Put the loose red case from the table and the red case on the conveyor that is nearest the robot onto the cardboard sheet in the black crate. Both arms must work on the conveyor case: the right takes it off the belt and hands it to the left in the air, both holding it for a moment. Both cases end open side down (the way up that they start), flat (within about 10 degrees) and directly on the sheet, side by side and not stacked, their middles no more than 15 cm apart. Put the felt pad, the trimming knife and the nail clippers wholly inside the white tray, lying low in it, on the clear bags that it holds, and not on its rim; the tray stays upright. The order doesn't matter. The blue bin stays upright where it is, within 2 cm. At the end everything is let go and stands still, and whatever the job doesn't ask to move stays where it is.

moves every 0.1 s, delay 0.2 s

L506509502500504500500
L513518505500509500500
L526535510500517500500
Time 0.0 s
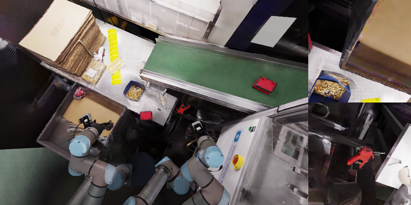C576 R563738273503588548400500506088 L421740282501588547400499503088

L536550514500524500500
L546564518501531500500
L553573520501536499500
L557579521501539499500
L559582521501540499500
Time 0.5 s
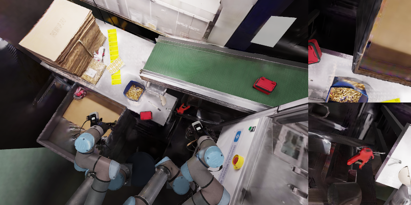C576 R563738273503588548400500506088 L428751285509588546402499521088

L560583521501541499500
L560584521501541499500
L560584520501541499500
L560584520500541499500
L560584520500541499500
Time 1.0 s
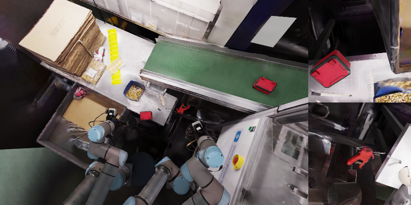C576 R563738273503588548400500506088 L446775292528588539419500559088

L560584520500541499500
L560585520501541499500
L559585520501541499500
L557582519501540499500
L554577519501538499500
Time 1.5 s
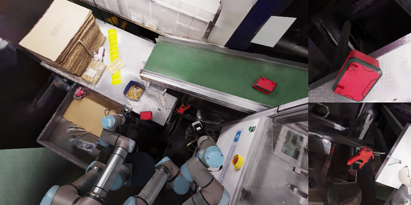C576 R563738273503588548400500506088 L464800298543587524451500587088

L546564517500532499500
L538553514500526499500
L526536510500518499500
L516522506500511499500
L509512504500506500500
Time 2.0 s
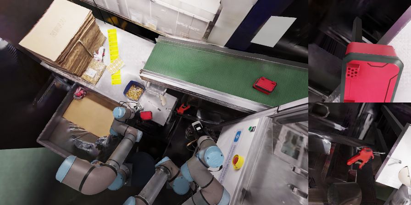C576 R563738273503588548400500506088 L479822303549587507485501599088

L505505502
L503502501
L502501501
hold
hold
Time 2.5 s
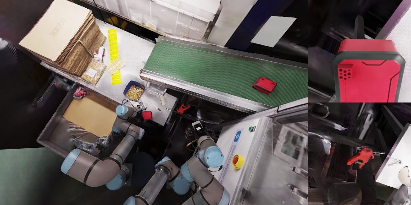C576 R563738273503588548400500506088 L482826304549587503492501600088

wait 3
L499509501
L499519502
L499528502
L499534502
L499534501
L499532500
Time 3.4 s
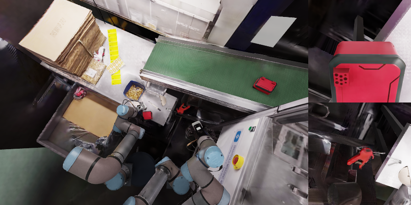C576 R563738273503588548400500506088 L482830305549587503492500600088

L499529499
L499527499
L499520499
L499514499
L499507499501500499460
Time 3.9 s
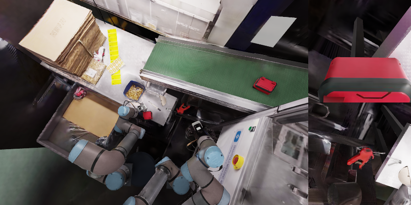C576 R563738273503588548400500506088 L482839305549587503492500600088

L499503499501500499460
L499501499500500499460
hold
L499500499500500500460
L499500499500500500460
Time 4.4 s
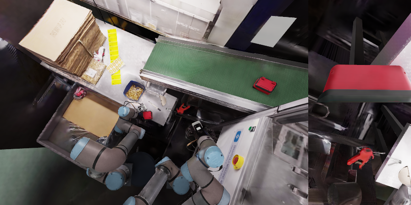C576 R563738273503588548400500506088 L482841305550587504492500600080

L499500499500500500460
hold
hold
hold
R508499506501504499500 L500488500
